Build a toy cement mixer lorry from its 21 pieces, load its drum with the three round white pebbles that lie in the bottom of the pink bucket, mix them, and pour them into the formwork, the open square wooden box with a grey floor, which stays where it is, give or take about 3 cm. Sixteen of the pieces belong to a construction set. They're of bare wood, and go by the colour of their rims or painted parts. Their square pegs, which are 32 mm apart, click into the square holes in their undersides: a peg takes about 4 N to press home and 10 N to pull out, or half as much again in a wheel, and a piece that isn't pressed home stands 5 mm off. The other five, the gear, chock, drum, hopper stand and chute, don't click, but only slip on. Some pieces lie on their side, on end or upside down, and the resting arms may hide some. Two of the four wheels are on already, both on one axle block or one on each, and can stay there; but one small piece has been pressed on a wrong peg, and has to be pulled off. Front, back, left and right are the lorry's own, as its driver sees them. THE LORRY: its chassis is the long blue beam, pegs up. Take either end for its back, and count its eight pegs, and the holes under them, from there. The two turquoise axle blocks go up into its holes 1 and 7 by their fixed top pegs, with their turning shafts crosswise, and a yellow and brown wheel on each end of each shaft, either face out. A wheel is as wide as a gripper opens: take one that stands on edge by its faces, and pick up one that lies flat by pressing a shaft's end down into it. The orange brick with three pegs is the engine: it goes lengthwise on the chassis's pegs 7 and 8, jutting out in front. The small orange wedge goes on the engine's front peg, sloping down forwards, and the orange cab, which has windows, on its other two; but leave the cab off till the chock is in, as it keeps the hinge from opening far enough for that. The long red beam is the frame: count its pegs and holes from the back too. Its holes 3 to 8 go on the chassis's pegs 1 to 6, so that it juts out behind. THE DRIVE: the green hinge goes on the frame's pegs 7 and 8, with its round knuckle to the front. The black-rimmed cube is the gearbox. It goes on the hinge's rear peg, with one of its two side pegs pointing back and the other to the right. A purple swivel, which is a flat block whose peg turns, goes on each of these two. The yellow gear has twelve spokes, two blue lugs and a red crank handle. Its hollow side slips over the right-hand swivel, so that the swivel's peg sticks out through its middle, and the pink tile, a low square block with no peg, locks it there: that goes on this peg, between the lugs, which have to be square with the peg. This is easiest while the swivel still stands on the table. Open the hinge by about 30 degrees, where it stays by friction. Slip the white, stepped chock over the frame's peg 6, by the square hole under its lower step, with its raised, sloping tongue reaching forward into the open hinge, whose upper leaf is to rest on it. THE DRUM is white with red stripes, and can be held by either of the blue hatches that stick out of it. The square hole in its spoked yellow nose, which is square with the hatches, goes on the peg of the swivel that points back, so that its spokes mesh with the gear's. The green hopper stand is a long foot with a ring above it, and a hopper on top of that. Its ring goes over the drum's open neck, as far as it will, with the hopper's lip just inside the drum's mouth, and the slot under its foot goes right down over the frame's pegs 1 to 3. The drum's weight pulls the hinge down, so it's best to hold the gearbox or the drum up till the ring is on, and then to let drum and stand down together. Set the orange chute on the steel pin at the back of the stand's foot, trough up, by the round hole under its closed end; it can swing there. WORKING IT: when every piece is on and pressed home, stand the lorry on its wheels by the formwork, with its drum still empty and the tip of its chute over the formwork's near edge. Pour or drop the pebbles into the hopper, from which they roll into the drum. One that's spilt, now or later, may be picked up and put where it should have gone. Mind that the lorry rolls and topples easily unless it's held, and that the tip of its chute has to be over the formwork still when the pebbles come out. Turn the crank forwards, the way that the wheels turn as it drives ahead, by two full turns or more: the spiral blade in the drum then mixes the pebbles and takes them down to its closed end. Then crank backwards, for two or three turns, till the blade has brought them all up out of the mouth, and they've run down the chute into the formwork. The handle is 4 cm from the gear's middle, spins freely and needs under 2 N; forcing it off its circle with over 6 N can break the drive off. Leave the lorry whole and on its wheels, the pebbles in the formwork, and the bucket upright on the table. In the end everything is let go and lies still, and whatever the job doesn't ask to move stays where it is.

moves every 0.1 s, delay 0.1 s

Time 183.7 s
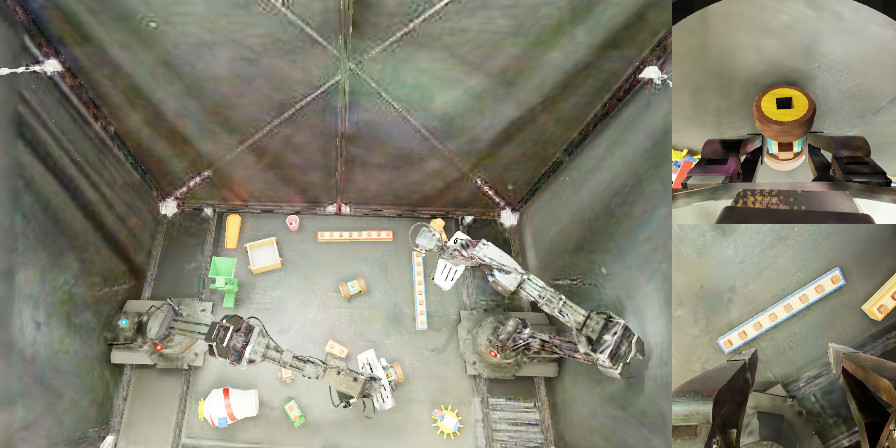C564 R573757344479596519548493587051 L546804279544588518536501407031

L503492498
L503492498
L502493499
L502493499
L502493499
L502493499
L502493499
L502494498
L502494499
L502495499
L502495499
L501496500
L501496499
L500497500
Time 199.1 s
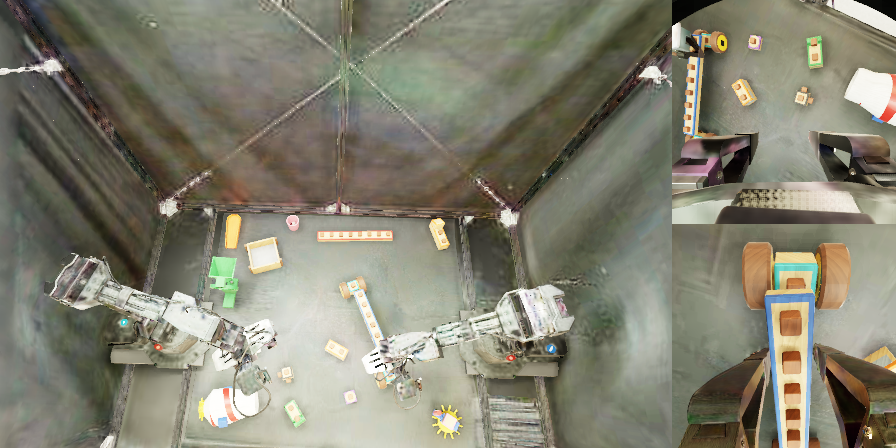C564 R542794289502600500407502464031 L462753287533594494583474550051

R499498500 L487509499497493505500
L490510499497494505500
L490511499497494505500
L490510499498494505500
L492510500498495505500
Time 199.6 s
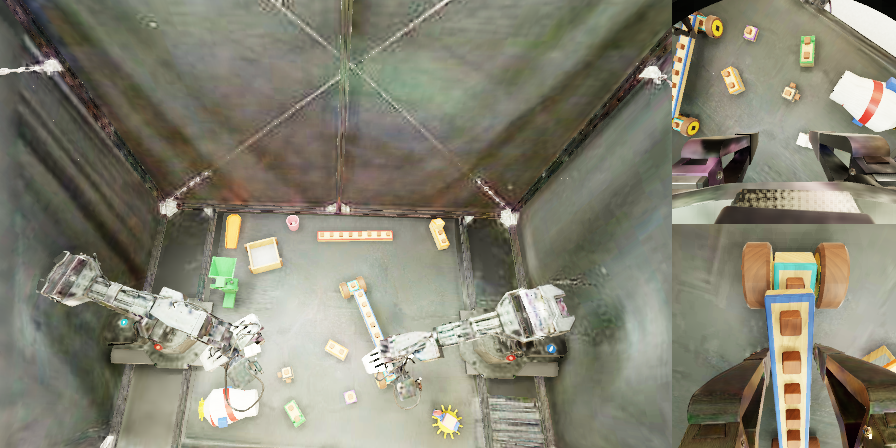C564 R541794289502600500407502464031 L454753287532594491576480562051

L493510499498495504500
L494509499498495504500
L494510500499495504500
L495510499499496504500
L498509499500498504500
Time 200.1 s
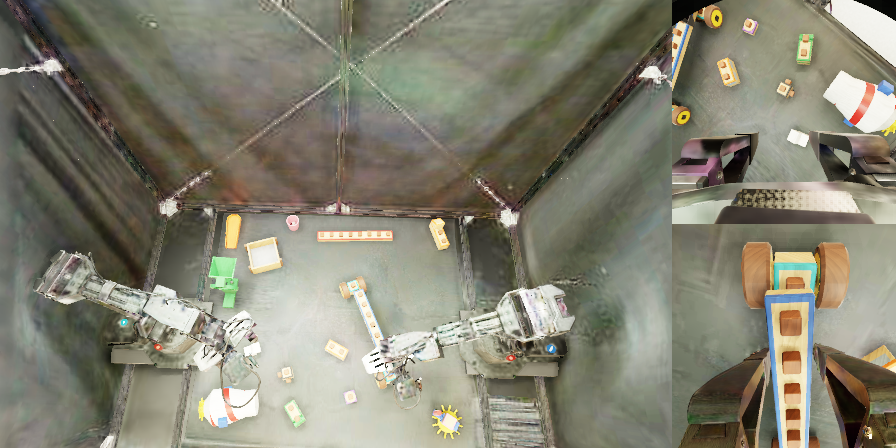C564 R541794289502600500407502464031 L451753288532594490572483567051

L500509498500499504500
L502509498500499504500
L502509498501500504500
L502509499501500504500
L503508499501500504500
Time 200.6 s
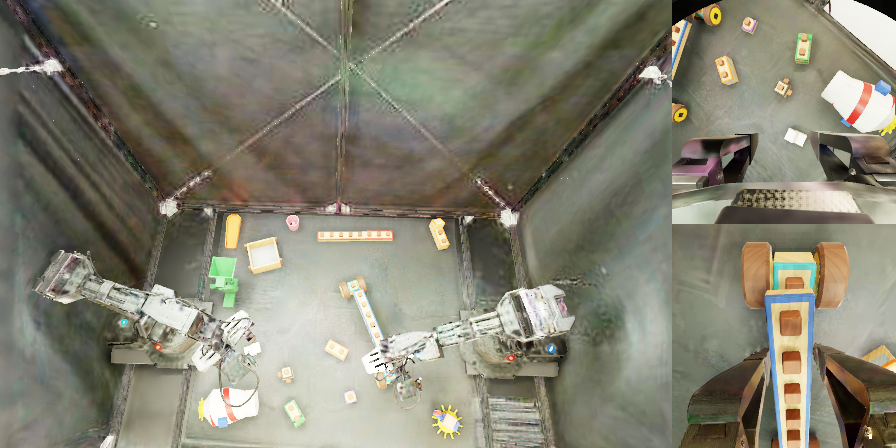C564 R541794289502600500407502464031 L450754288531594490572484568051

L502507499501500503500
L502505499
L501503500
hold
hold
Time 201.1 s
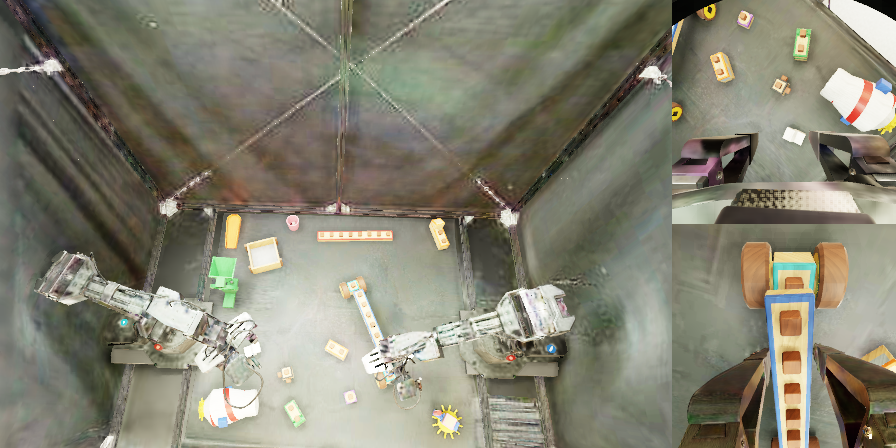C564 R541794289502600500407502464031 L451756287528595490572485567051

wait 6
R500499497500502499490
R501499494499504498490
R502500491499505496490
R502501491499505496490
R502504494499503497490
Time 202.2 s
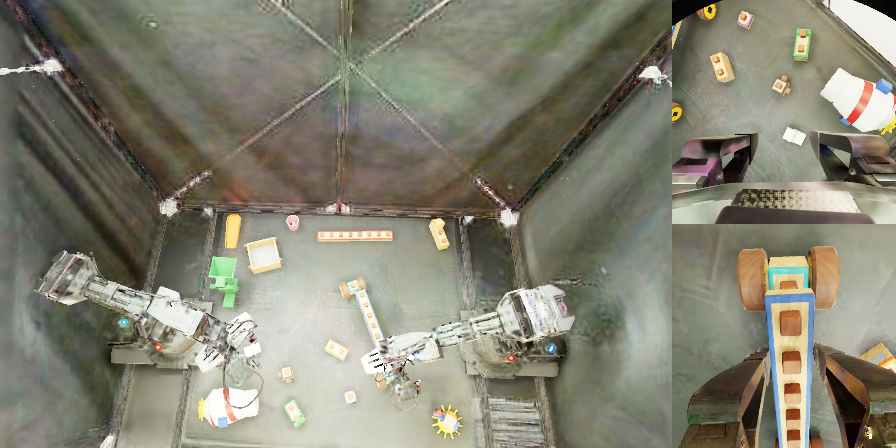C564 R541792287503600499405503469031 L451756287529595490572485567051

R503507496
R502508498
R503509498
R503508498
R504508498
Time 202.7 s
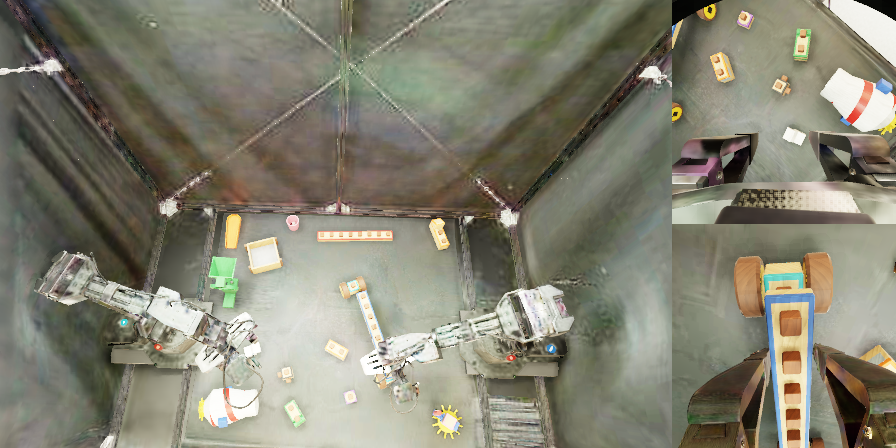C564 R541792287503600498405502470031 L451756287529595490572485567051

R504508499
R504508499
R504508498
R504507499
R504506499
R503504499
R503503500
